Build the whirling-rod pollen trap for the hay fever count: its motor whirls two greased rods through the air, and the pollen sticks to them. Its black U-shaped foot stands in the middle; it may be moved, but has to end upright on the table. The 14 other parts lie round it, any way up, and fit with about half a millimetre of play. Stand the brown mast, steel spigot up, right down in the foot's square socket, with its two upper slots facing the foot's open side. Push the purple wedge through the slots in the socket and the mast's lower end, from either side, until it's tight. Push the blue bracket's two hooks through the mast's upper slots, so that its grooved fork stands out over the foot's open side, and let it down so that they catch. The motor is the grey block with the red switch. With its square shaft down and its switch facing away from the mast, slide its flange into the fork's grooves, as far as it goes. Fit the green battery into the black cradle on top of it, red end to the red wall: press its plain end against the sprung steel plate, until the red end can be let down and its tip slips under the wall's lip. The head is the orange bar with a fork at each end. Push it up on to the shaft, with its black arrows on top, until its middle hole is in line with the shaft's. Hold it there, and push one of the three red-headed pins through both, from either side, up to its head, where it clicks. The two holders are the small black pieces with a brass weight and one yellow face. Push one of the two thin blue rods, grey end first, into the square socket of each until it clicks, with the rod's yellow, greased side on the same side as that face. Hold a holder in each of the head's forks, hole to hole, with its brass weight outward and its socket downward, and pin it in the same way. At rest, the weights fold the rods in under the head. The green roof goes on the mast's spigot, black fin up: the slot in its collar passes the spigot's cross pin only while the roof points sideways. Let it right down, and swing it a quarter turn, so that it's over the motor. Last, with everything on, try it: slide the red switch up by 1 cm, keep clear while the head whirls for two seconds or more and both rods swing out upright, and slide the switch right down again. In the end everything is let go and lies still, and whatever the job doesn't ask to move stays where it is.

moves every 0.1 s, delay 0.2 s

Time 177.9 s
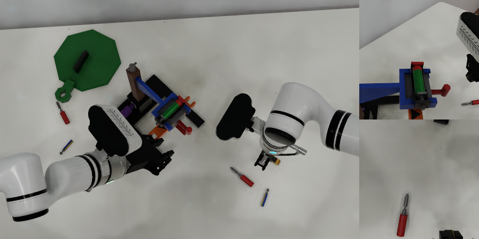C573 R554755302509600502556493583012e590649279 L498725299552577536564493423026e402647252

R501501499502526500490 L509500487503502491500
R500500499501526500490 L508500489504502491500
R501500499503537500490 L511501485506503488500
R502501500504549500490 L514501481507504485500
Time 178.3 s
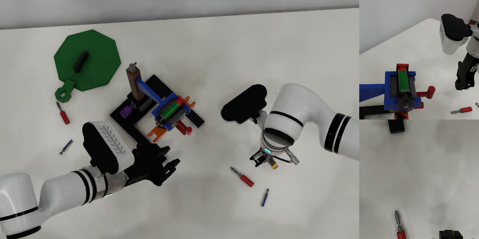C573 R554755302509600502583491554012e590652277 L501724295562568538560490421026e399653244

R502502498503540500490 L512503483506503487500
R502501498502529500490e499513492 L509503489505502490500
R501501498502526500490e499512492 L509503490504501491500
R501502497502527500490 L509503490504501492500
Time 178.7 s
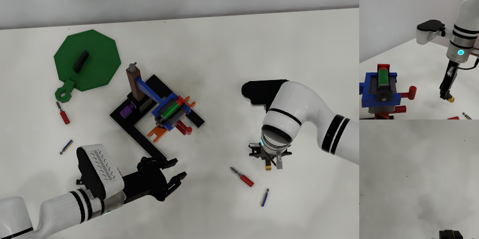C573 R555755302510600501599490502012e590655276 L505725289573555540554488417026e399659236

R501501497501526500490 L507504494503502492500
R502500499502526500490 L505507499504502492500
R502501499502527500490 L504507502505502492500
R501501498502526500490 L506506500504502492500
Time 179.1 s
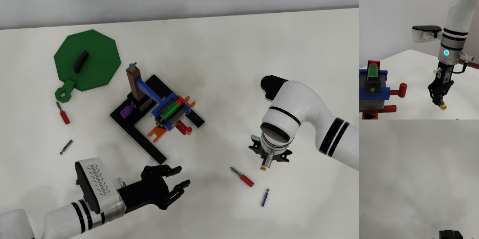C573 R555755302510600501591492458012e589659273 L507728286580543542551487415026e402665232

R488493494498520502490 L505502500502502495500
R476486491494514504490 L504499499501501497500
R468481492494510505490 L503497499e502505492
R469481492495508504490e482501506 L502499499e501505490
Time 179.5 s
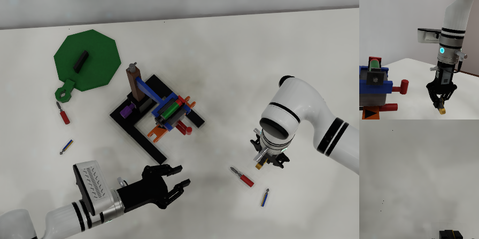C573 R552753301508600497572492431012e587661273 L507731287584534542548487413026e406669233

R470481492496508503490e482501505 L501501497
R470482490495508503490 L501500498
R469482491495507503490
R473484493496506502490
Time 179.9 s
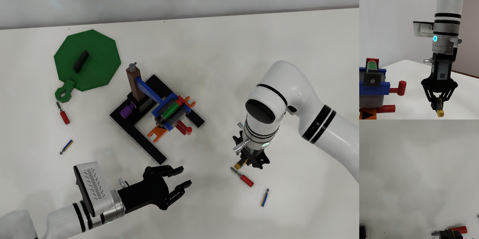C573 R540745298501599490562491422012e581660275 L508730286585534542548487413026e406670232

R481489495497504502490
R485491496497504502490
R487491496497504501490
R487492496497503501490 Le501503494
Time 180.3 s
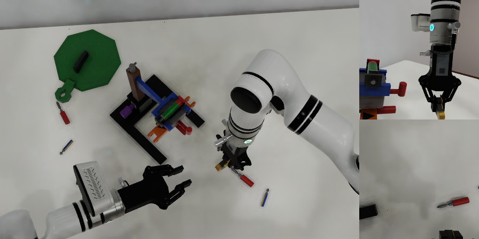C573 R530740296496599485555489417012e575659278 L508730286585533542548487413026e406670231

R490493497498503501490 Le501503493
R492495497 L501501498
R493496497499502500490 L500500500
R492495498498502501490
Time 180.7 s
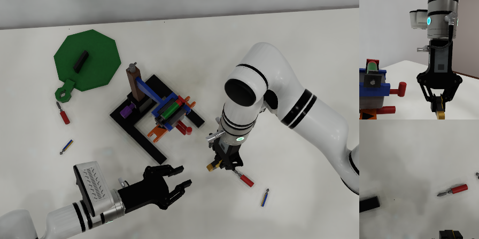C573 R526737295494598482551487415012e573658279 L508730286585533542548487413026e406671230

R493495498
R494496498499502500490
R495497498
R498499499
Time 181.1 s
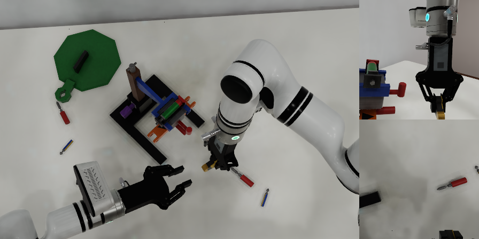C573 R523735294493598480549486414012e571657279 L508730286585533542548487413026e406671230

hold
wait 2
L508504505499500501500
L515506508
L516503507
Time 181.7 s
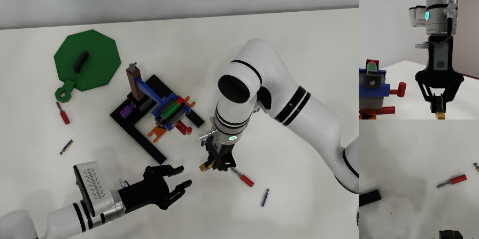C573 R522735294493598480548486414012e570657280 L508730287584534542548486413026e407671230

L513503506
L511503506
L510502505
L506500502
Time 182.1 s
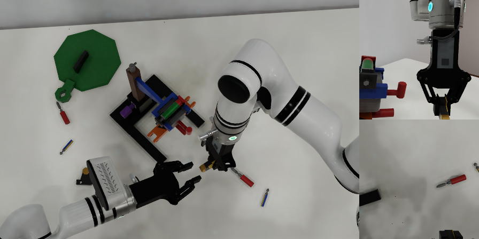C573 R522735294493598480548486414012e570657280 L513733289584535541548486413026e411673233

L505501502
L506502503
L507502504
L507501504
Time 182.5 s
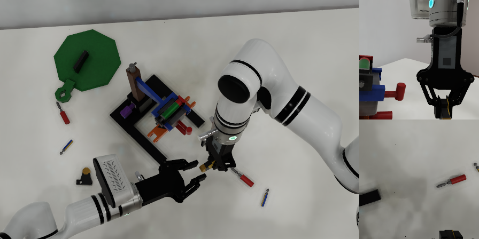C573 R522735294493598480548486414012e570657280 L516734290584535541548486413026e413675234

L506500503
L503500501499500500474
L501500501499500500474
L500499500500500500486
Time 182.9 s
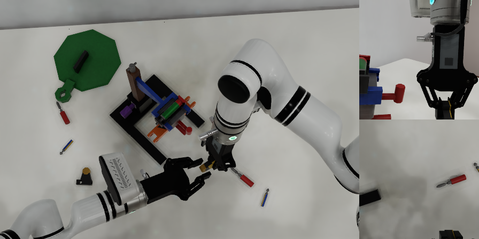C573 R522735294493598480548486414012e570657280 L518734291584535541548486413020e415675235

L500499500500500500490e500502496
L500499501500500500490
L500499500501500500490
hold
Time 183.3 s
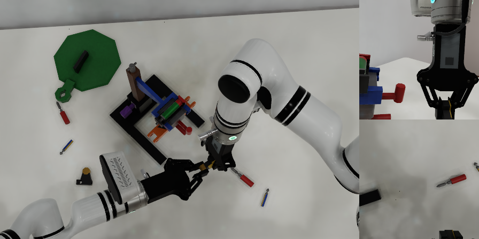C573 R522735294492598480548486413012e570657280 L518734291584535541548486413012e415676235

hold
hold
hold
R500500500500500500514
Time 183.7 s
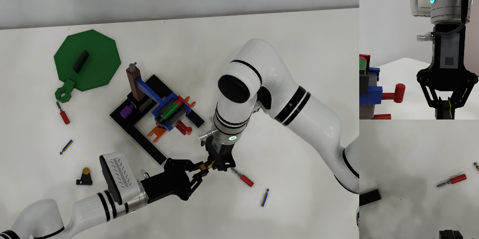C573 R522735294492598480548486413012e570657280 L518734291584535541548486413012e415676234

R500500500500500500508
R501489502500500500506
R501479505
R501474507
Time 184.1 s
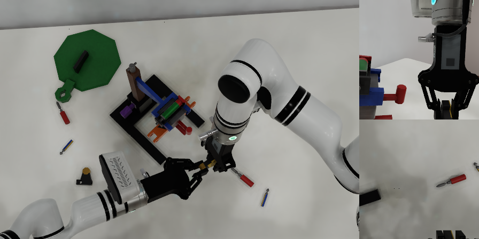C573 R523734293493598479548485413020e570657280 L518734292584535541548486414012e415676234

R501474507
R501484505 L492501490
R500494504 L484501479
R506504497501494501500 L482496472
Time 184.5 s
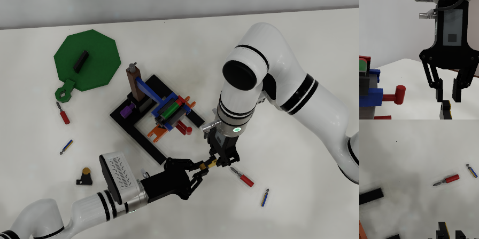C573 R523725295493598479548485414020e571653282 L518734291584534541548486413012e414676233

R512510492502488503500 L484489470
R513511491502489503500 L487489474
R517514489502489503500 L489485483
R522518486502487503500 L493478489
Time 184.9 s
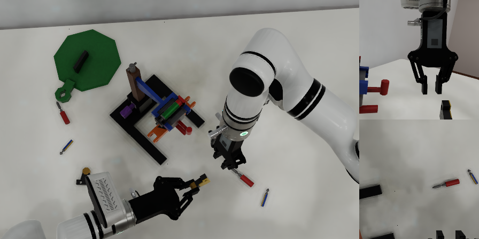C573 R526727293493598480558488419020e575655280 L513730280585534541548486413012e408673225

R522518487501489502500 L494478492
R521517487502489503500 L495492496
R521519485503487503500 L497500500
R521517486502490502500
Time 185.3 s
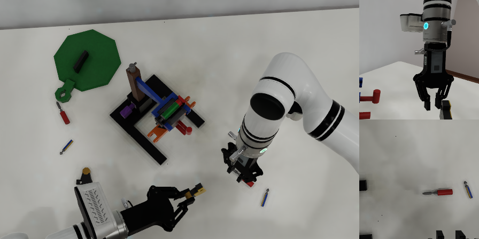C573 R534734287493598481572492431020e584659275 L510723275585534541548486413012e402669220

R520516487501490503500
R520517488502489503500
R519516488502491502500
R512510493501494501500
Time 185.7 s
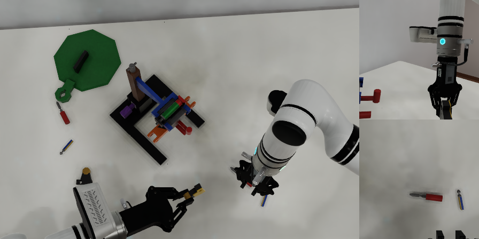C573 R542741281492598482584496445020e593662269 L510723275584534541548486413012e402669220

R510507495501495501500
R508507496502494502500
R509507495501495501500
R507506497501496501500
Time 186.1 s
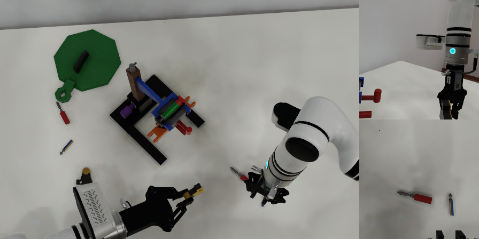C573 R547745277493598483589499454020e598664264 L510723275584535541548486413012e402669220

R505505498501496501500
R505504498501497501500
R505504498501497501500
R505504498501497501500
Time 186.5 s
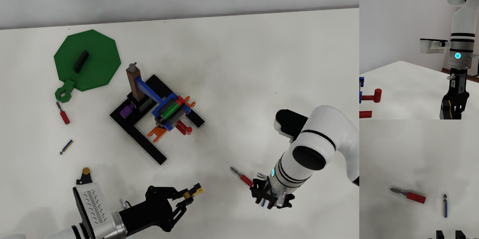C573 R550747275493598483592500460020e601664261 L510723275584535541548486413012e402669220

R504503498
R502502500 Le501501495
Le501501495
R499500502 L501500498
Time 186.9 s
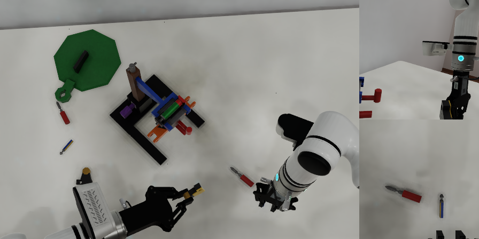C573 R552749273492598483593501463020e603664259 L510723276584535541548486413012e402669220

hold
hold
hold
hold
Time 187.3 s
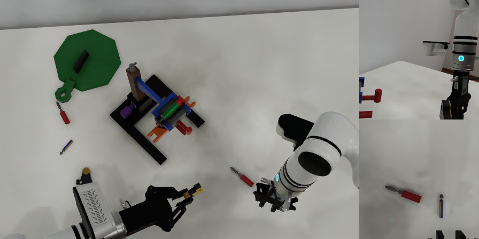C573 R552749274492598483593501463020e603664259 L510723275584535541548486413012e402669219

hold
hold
R502510507
R503518512
